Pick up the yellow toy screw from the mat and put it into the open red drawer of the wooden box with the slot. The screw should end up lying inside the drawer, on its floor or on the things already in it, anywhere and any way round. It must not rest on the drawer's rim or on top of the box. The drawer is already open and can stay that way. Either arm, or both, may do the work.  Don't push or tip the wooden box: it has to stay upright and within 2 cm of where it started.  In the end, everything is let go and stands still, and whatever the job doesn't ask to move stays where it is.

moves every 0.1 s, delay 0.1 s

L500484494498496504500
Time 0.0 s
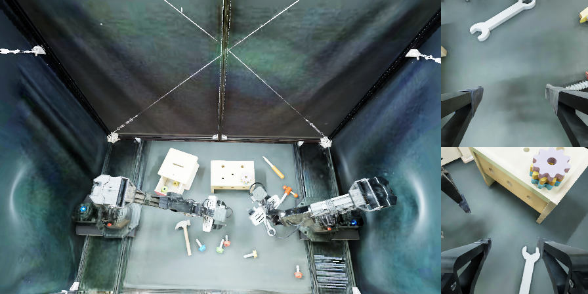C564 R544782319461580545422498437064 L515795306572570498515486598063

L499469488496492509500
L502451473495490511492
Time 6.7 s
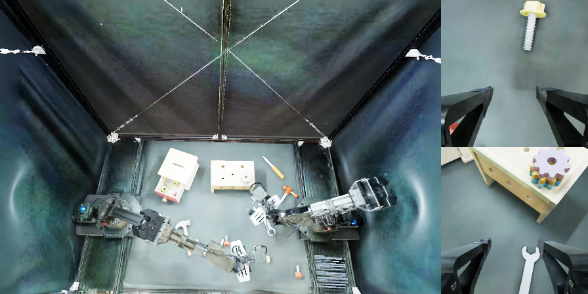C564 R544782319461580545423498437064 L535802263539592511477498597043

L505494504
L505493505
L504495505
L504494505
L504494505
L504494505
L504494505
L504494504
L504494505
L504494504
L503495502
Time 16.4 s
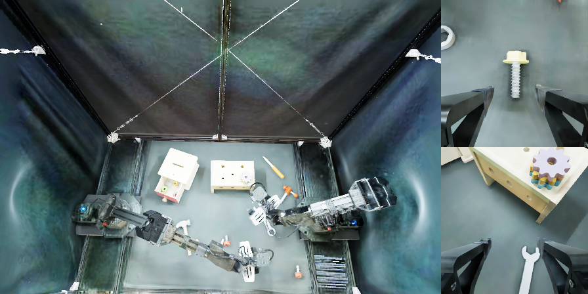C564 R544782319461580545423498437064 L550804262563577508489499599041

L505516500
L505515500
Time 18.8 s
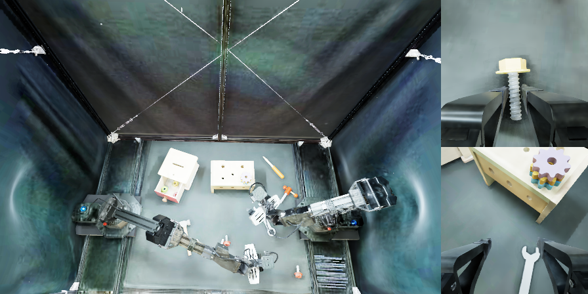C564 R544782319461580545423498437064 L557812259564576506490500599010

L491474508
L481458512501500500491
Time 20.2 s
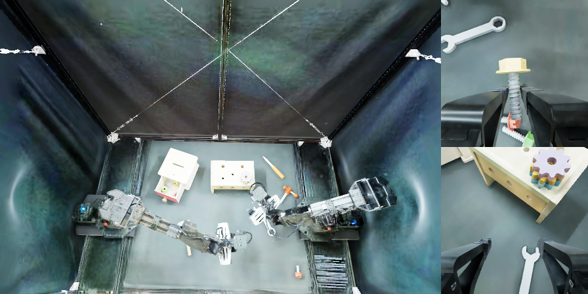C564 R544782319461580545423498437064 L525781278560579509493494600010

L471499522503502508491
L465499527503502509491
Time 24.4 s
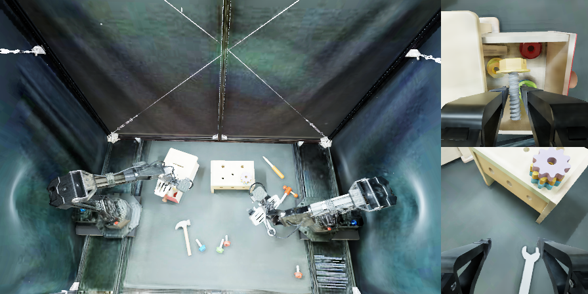C564 R544782319461580545423498437064 L446791343504600505536494593010

L494521497497499504491
L494521497497499504491
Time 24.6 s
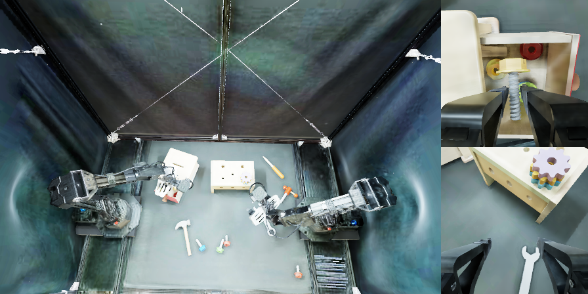C564 R544782319461580545423498437064 L446793343505600505536494593010

L493520497497499505491
L493521497496499505491
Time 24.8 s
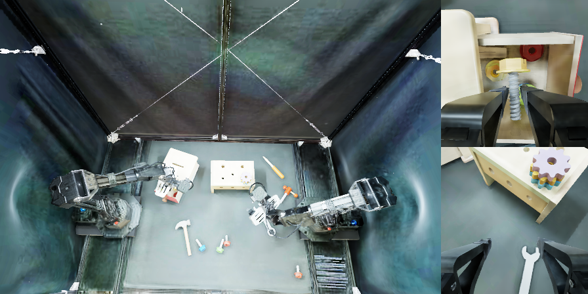C564 R544782319461580545423498437064 L446794343505600505536494593010

L494520498497499505491
L493518498497499504491
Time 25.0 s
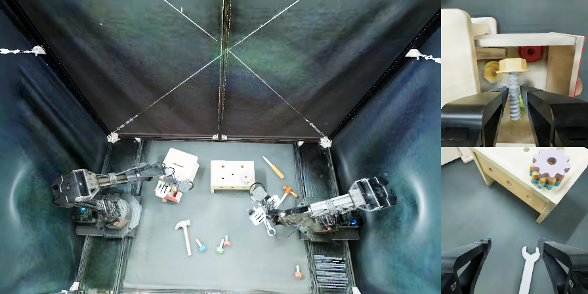C564 R544782319461580545423498437064 L446795342504600504535495593010

L493515498497499504491
L493514498497499504491
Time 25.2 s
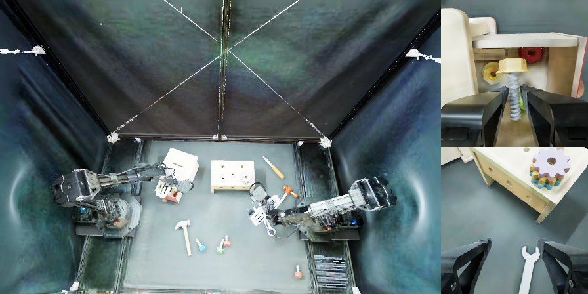C564 R544782319461580545423498437064 L446796342505600504536494593010

L492513498497499505491
L493513498497499505491
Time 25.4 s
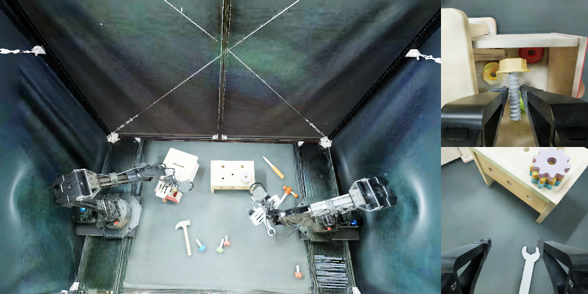C564 R544782319461580545423498437064 L446796342505600504536494593010

L493513498497499505491
L493513498497499504491
L493512498497499504491
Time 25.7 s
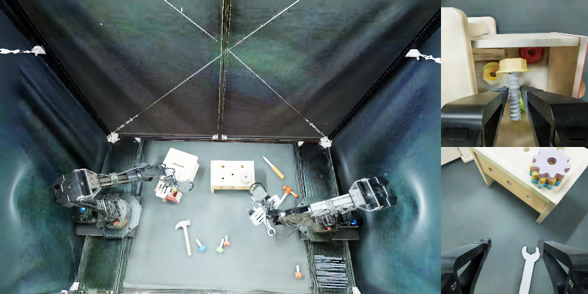C564 R544782319461580545423498437064 L446796342504600504536495593010

L493512498497499504491
L493512498497499504491
L493512498497499504491
L493512499497499504491
L493512499497499504491
L493512498497498504491
L493512498497498505491
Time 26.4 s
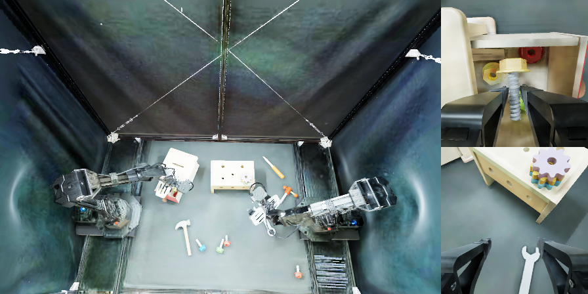C564 R544782319461580545423498437064 L446796342504600504536495593010

L494511498498499504491
L494512498497499504491
L494512498497499504491
L494511498497498504491
L493511498497498504491
L493512498497499504491
L494512498497498504491
L493512499497498505491
L493512498497499505491
L494511498497499504491
L494511498498499504491
L494511499498498504491
L492517496497499504491
L490523494497499504491
L490522495497499504514
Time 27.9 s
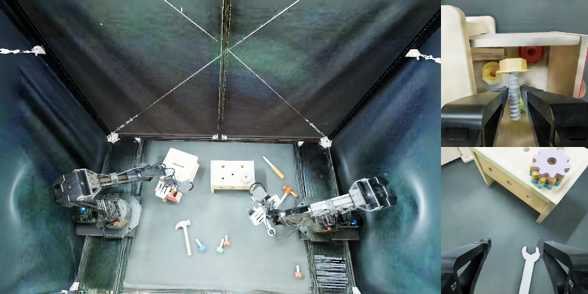C564 R544782319461580545423498437064 L446797342505600504536495593010

L491518496497499505507
L492514496497499505500
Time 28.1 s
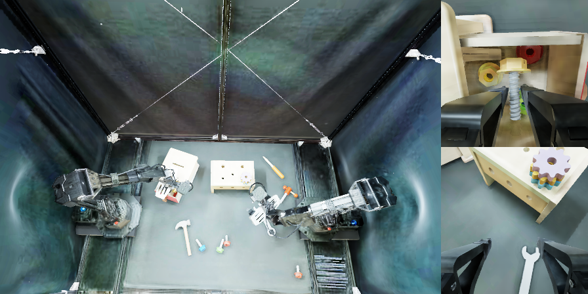C564 R544782319461580545423498437064 L445799342505600504536495593014

L492513498498499505500
L493513497497498504500
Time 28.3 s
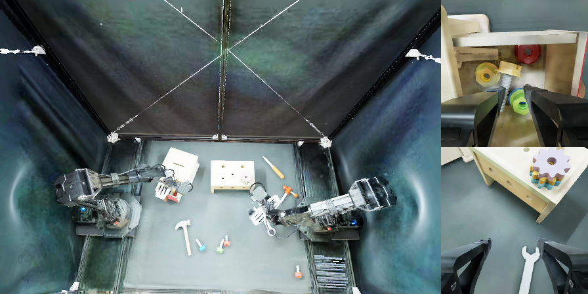C564 R544782319461580545423498437064 L445799342505600504536495593017

L493513497497498504500
L492500497497498504500
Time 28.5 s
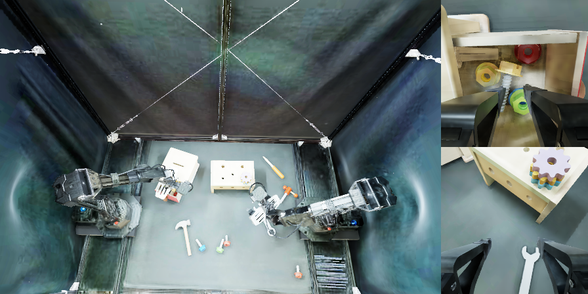C564 R544782319461580545423498437064 L445799342505600504536494593017

L492487497497499504500
L493469497498499504500
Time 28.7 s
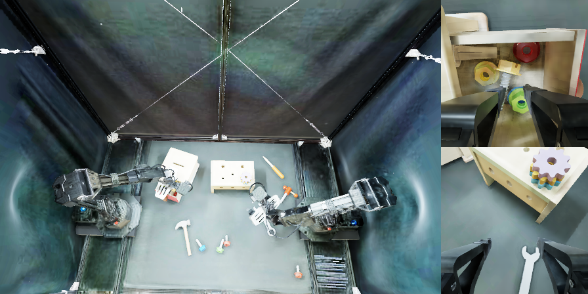C564 R544782319461580545423498437064 L444798341503600504536495593017

L496456500498499503500
L487453499498494502540
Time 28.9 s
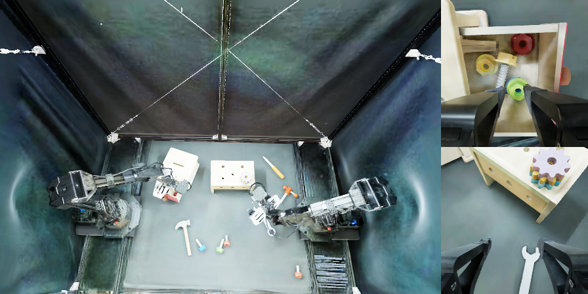C564 R544782319461580545423498437064 L443791341503600503536496593017

L476454500498490502540
L472473501498489502534
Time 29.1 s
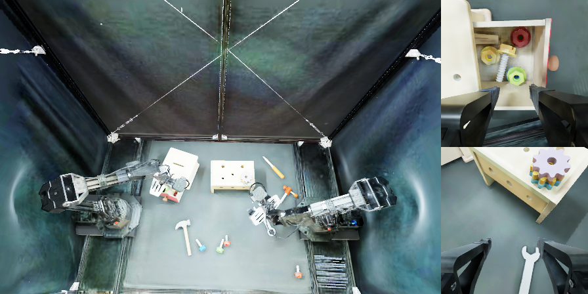C564 R544782319461580545423498437064 L441782341503600504534496594039

L474491501498491503514
L480503501497493503505
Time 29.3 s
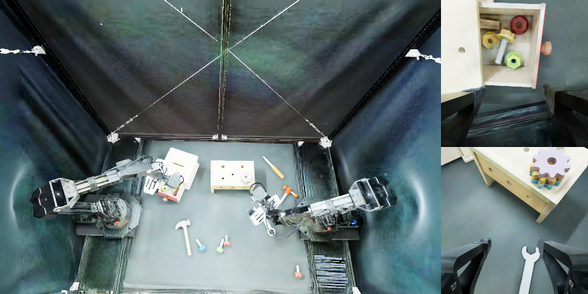C564 R544782319461580545423498437064 L436776341503600504528495596060

L481509499496494504500
L483510498496495504500
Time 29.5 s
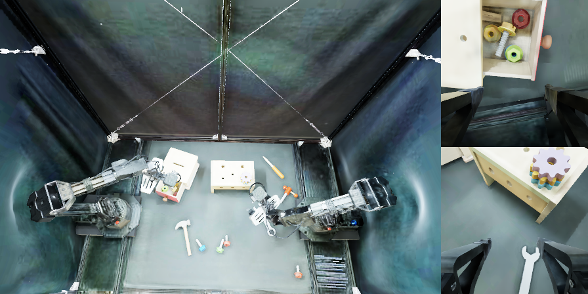C564 R544782319461580545423498437064 L433775342504600505525494597063

L486510498497496503500
L488509498497497503500
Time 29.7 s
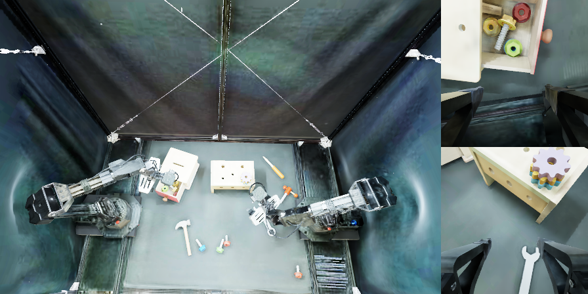C564 R544782319461580545423498437064 L430775342504600505522494597063

L488510498496497504500
L488510499496496504500
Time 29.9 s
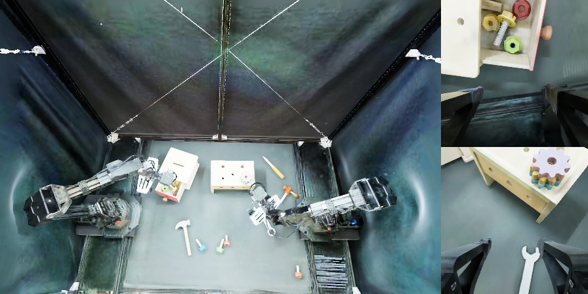C564 R544782319461580545423498437064 L429775342504600505521494598063

L489510499496497504500
L492509498496498503500
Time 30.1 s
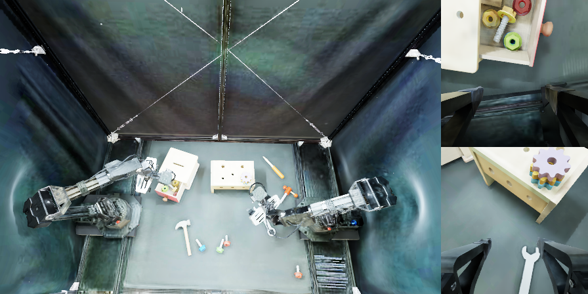C564 R544782319461580545423498437064 L427775342504600505519494598063

L495509497496499504500
L497509497496499504500
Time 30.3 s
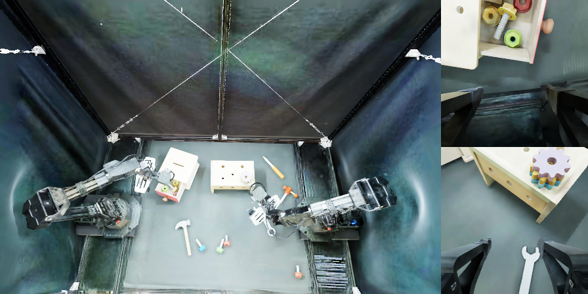C564 R544782319461580545423498437064 L426775342504600505519494598063

L498510498496499504500
L498510498496499504500
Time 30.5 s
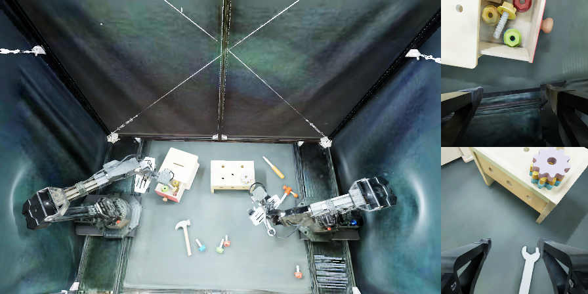C564 R544782319461580545423498437064 L426775342504600505519494598063

L498510498496499504500
L498510498496499503500
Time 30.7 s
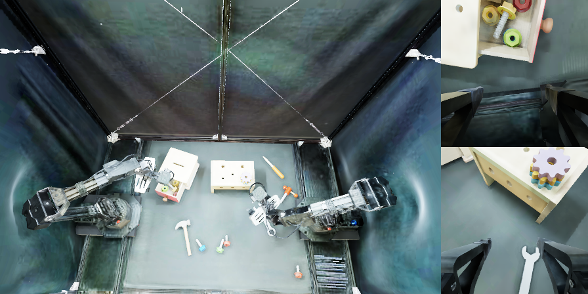C564 R544782319461580545423498437064 L426775342504600505519494598063

L498510498496499504500
L497509498497499504500
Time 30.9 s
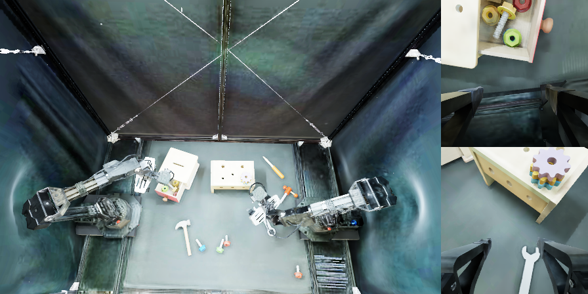C564 R544782319461580545423498437064 L426775342504600505519494598063

L497510498497499504500
L498510497496499503500
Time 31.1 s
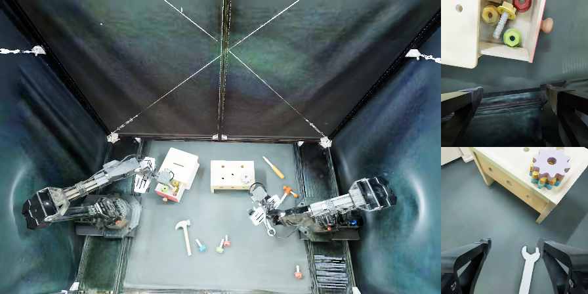C564 R544782319461580545423498437064 L426775342504600505519494598063

L498510497496499504500
L498510498496499504500
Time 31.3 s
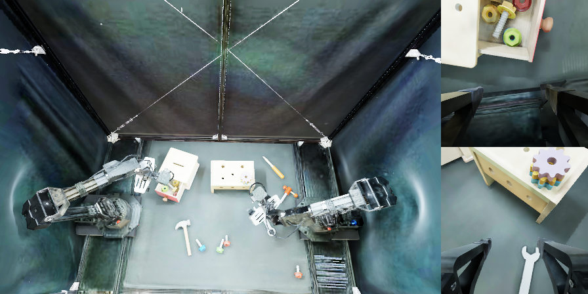C564 R544782319461580545423498437064 L426775342503600505519494598063

L498510497496499504500
L499510498496499504500
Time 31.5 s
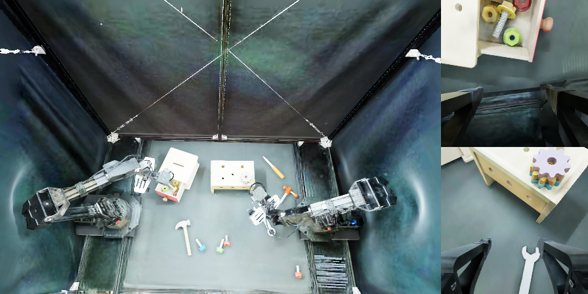C564 R544782319461580545423498437064 L426775342504600505519494598063

L499510498496499504500
L498510498496499504500
L499510498496499504500
L498510498496499504500
L499509498496499503500
L499509498496499504500
L498510498496499504500
L499510498496499504500
L499510498496499504500
L498510498496499504500
L499510498496499504500
L499510498496499504500
L498510498496499504500
L498510498496499504500
L498510498496499504500
L498510498496499504500
L499510498496499504500
L498510498496499504500
L499510498496499504500
L498510498496499504500
done
